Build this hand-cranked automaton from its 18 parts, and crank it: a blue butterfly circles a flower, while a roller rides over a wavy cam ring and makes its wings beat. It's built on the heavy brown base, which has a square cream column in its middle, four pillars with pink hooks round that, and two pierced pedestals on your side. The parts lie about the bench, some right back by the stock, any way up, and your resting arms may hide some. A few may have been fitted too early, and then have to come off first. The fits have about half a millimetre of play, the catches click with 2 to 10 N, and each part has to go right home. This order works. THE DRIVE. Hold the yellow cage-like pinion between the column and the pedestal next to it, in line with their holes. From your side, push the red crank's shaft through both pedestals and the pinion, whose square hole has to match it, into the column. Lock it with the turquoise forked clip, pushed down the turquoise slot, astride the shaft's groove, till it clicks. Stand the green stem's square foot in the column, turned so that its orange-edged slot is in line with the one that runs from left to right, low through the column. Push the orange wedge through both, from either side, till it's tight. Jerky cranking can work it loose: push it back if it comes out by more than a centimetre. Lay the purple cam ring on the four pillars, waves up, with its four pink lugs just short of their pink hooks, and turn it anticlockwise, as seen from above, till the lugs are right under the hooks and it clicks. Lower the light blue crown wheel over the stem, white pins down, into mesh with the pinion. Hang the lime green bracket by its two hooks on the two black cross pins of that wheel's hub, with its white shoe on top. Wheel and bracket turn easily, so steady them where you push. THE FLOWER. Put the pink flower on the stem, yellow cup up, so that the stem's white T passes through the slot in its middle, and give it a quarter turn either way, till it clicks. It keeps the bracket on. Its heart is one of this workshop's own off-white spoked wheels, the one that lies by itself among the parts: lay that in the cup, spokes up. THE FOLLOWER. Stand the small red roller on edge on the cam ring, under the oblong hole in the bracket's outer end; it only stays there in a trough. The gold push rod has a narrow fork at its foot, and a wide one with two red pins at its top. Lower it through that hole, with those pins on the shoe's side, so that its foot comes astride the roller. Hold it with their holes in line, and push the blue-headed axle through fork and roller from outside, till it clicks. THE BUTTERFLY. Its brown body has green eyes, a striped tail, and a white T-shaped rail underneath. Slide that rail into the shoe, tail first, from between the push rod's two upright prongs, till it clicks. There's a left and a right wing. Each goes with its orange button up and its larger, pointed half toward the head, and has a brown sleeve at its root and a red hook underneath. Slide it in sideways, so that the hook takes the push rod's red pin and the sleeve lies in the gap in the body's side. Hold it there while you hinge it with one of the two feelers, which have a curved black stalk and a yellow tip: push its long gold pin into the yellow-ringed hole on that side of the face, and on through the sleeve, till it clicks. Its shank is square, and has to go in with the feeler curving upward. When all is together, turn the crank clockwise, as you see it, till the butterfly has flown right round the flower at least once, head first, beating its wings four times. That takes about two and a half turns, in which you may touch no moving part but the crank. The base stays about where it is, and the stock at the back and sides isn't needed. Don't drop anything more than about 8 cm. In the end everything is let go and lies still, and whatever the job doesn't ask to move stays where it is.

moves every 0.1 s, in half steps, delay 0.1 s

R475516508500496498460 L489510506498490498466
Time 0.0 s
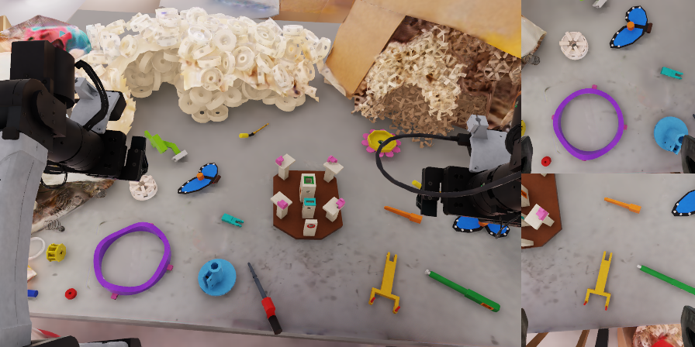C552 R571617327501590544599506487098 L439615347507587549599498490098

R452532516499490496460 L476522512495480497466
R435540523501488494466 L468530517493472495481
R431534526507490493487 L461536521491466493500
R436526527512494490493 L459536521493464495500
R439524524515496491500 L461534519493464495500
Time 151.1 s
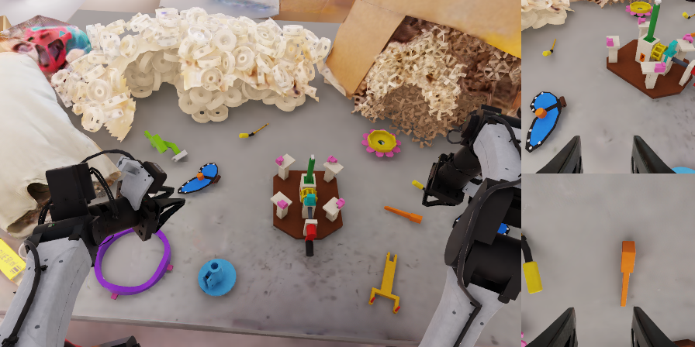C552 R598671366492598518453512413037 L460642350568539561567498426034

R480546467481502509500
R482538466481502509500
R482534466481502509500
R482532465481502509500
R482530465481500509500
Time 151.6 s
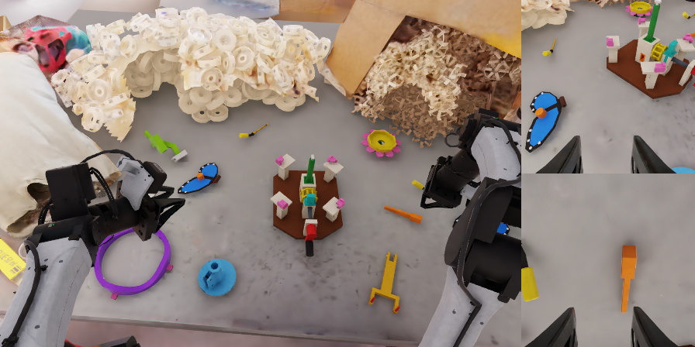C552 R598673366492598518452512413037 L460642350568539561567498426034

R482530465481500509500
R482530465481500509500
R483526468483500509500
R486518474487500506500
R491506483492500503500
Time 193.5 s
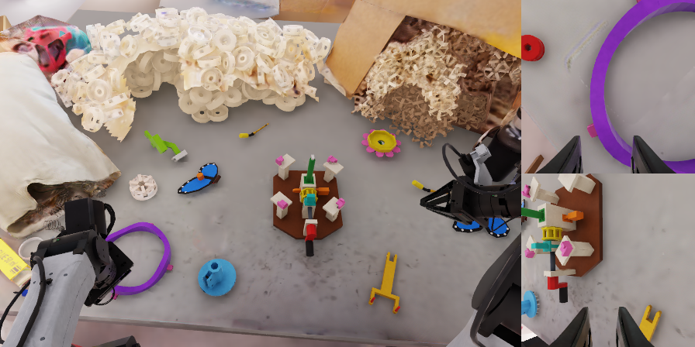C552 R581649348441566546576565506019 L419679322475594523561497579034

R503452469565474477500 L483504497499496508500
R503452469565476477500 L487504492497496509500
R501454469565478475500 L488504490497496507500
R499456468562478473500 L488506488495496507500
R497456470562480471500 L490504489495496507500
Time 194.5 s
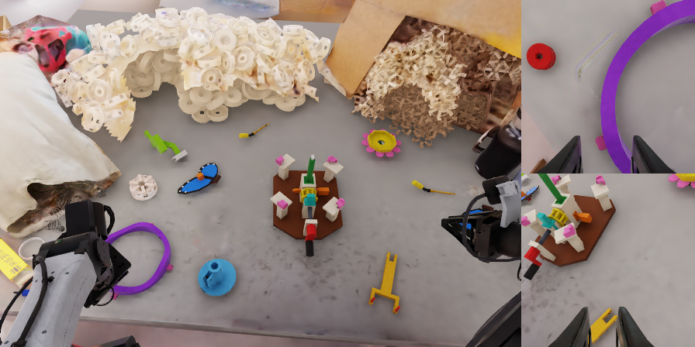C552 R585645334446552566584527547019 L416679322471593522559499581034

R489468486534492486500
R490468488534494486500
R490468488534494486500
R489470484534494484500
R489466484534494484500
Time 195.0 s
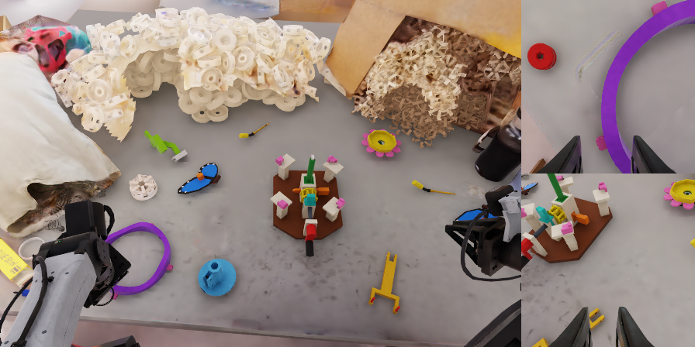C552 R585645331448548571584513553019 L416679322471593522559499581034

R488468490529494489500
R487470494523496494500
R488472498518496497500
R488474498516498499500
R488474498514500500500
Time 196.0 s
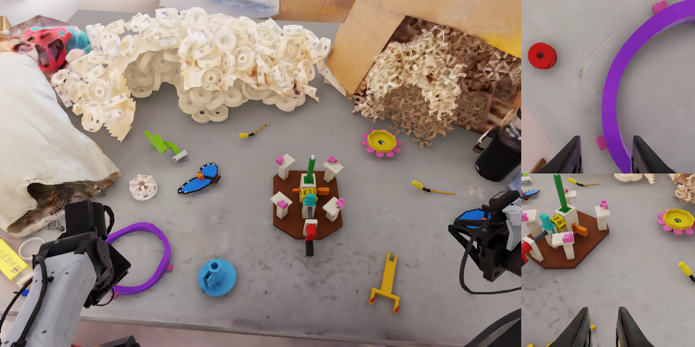C552 R584641330449541576583501555019 L416679322471593522559500581034

hold
hold
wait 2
L499508504
L495518507
L495522505
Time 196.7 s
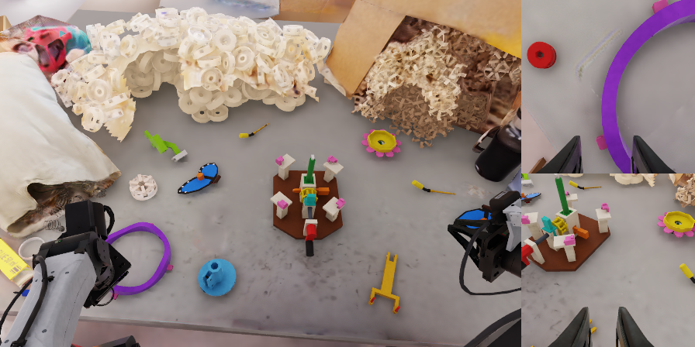C552 R584641330449541576583501555019 L416680322471594521559500581034

L493524507
L493518509
L494516511
L496514511504504501500
L495514509504504501500
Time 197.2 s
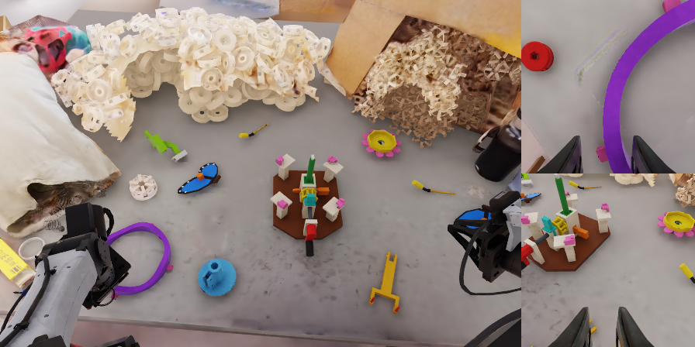C552 R584641330449541576583501555019 L415683322472594520558500582034

L495516507
L495516507
L497516507
L497514507
L495514507
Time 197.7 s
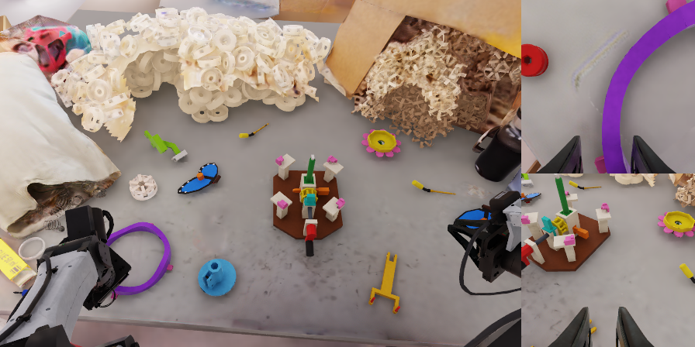C552 R584641330449541576583501555019 L415685323472594521558499582034

L495514507
L495516507
L497514507
L497514507
L495514507
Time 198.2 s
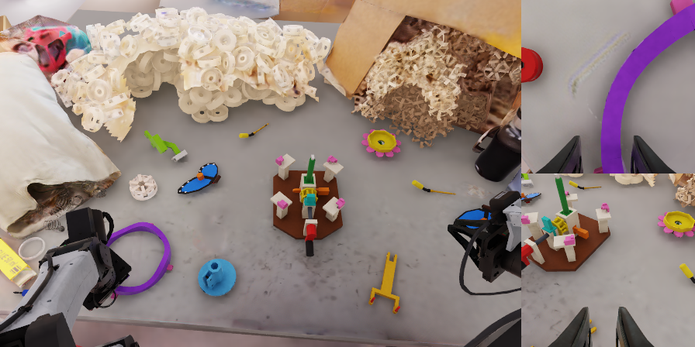C552 R584641330449541576583501555019 L414688323472594521558499582034

L497512507
L497508505
L499504504
L498504502
L500504502
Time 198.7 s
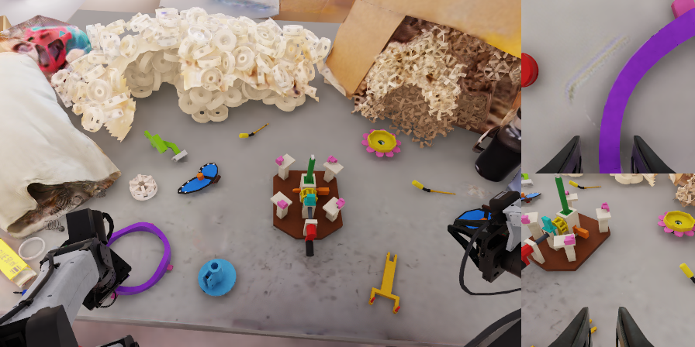C552 R584641330449541576583501555019 L414688324472594521558499582034

L500504502
hold
hold
L500500502500502500466
L500500500500502500466
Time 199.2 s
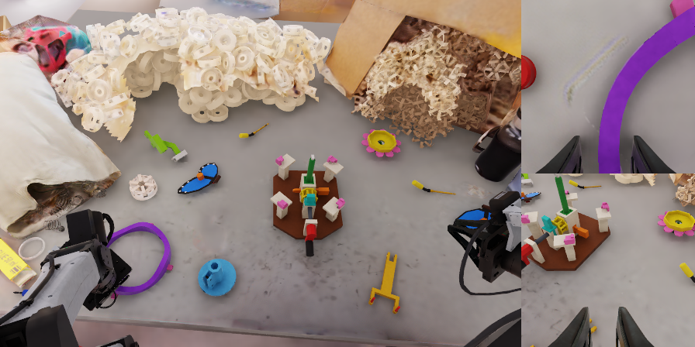C552 R584641329449541576583501555019 L414689324471593523559498581015

L502502498498500500485
L502502498500500500488
L502502498500500500488
L499502496500498500488
hold
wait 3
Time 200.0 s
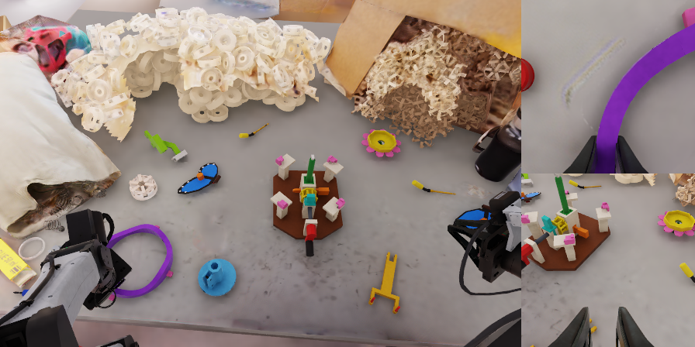C552 R584641329449541576583501555019 L414689324471593523559498580013

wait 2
L502490498
L502478498
L502466498
L498454502
L495432519504500501490
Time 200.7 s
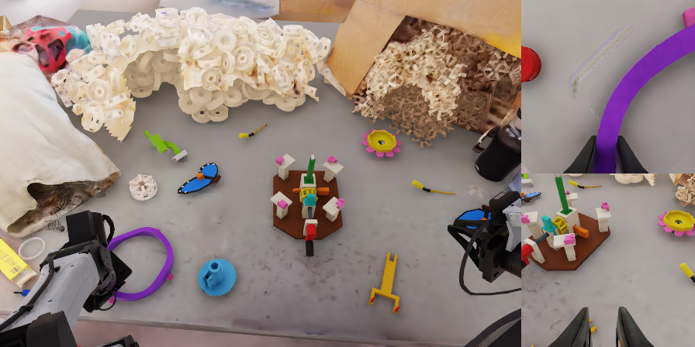C552 R584641329449541576583501555019 L414687322472594520559500580013

L495416531507502503490
L496394551509504503490
L498380563509506503490
L502372571509506503490
L507376568505506503490
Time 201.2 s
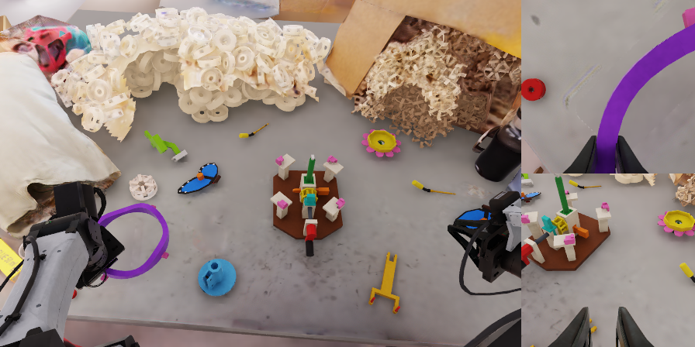C552 R584641329449541576583501555019 L413668333471592528562496578013

L516380560502508502490
L519380556502508502490
L525380553502508502490
L531380552502508502490
L541386552502510502490
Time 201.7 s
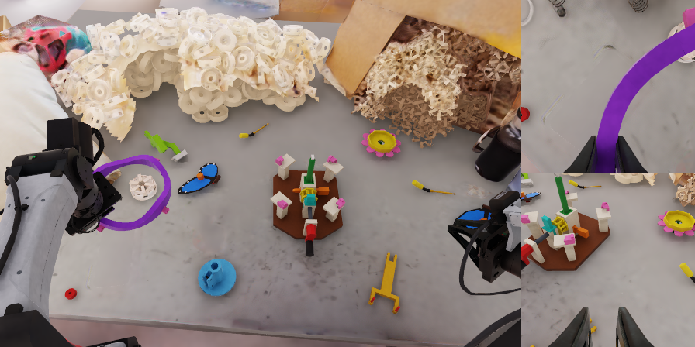C552 R584641329449541576583501555019 L418645348473590534569493572013

L547388551502510502490
L557396549502512502490
L565400548502514502490
L566420542500512502490
L564438534500510502490
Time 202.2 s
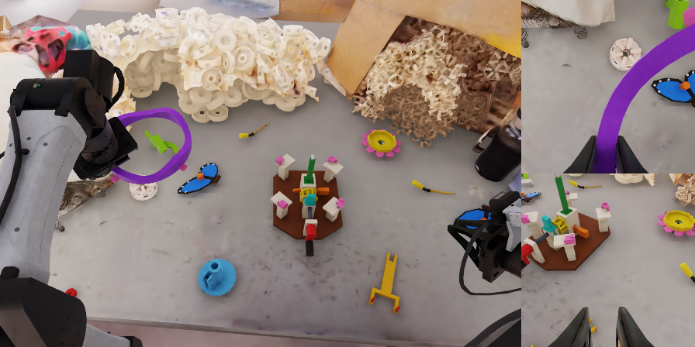C552 R584641329449541576583501555019 L432625361478589541578490562013

L560452529498508502490
L562464528498510502490
L566468532500510500490
L568476531500510500490
L572486531500510500490
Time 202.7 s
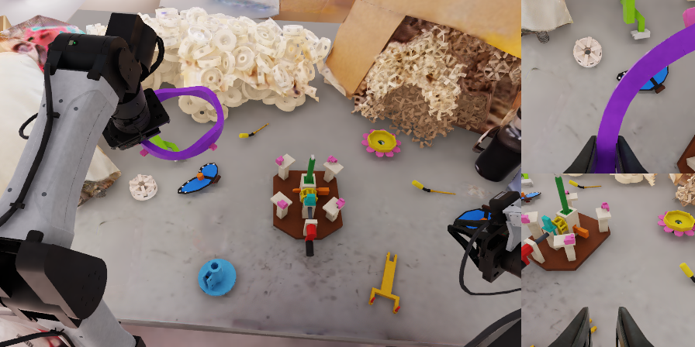C552 R584641329449541576583501555019 L447619369483589542584490553013

L574494530500510502490
L574498530500510502490
L574504530500508502490
L574510528502508502490
L571516527500506502490
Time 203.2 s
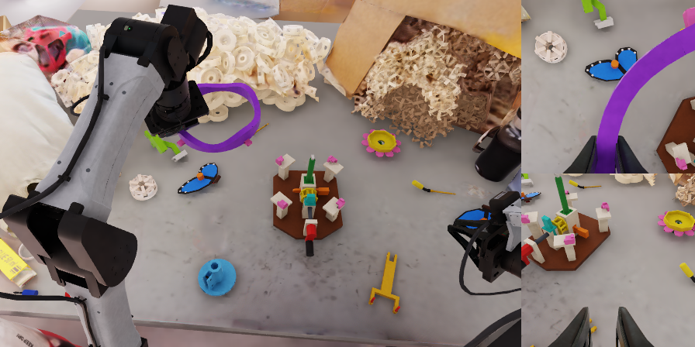C552 R584641329449541576583501555019 L464621374488590541589492545013

L573520524502508502490
L574522528502506502490
L571526525502506502490
L573530526504506499490
L571534523504506499490
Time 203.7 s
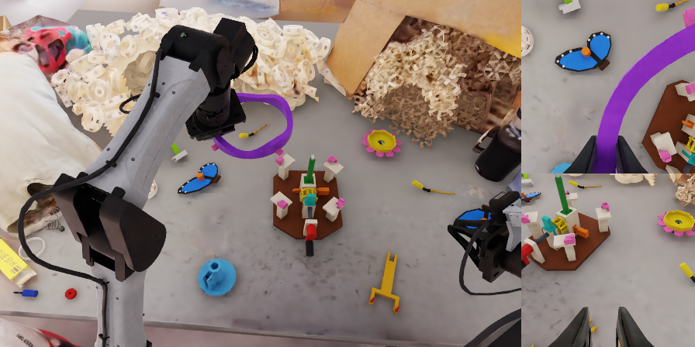C552 R584641329449541576583501555019 L479629377490592538593495537013

L571536523504506499490
L573544522504506501490
L572552520502506502490
L570552521504506501490
L565556515502504502490
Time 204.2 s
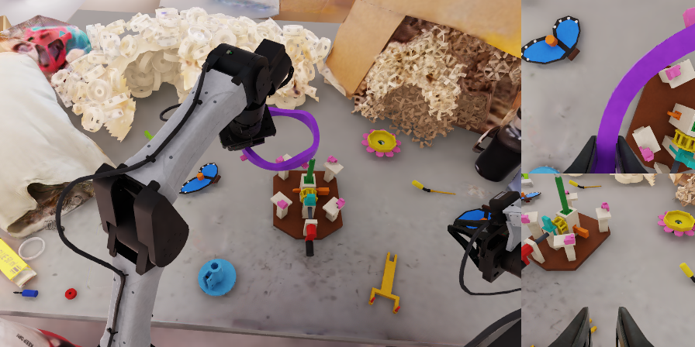C552 R584641329449541576583501555019 L493639378492593537595496530013

L563560514502504502490
L561564512502504502490
L556568509501504504490
L550566508
L542558509502500502490
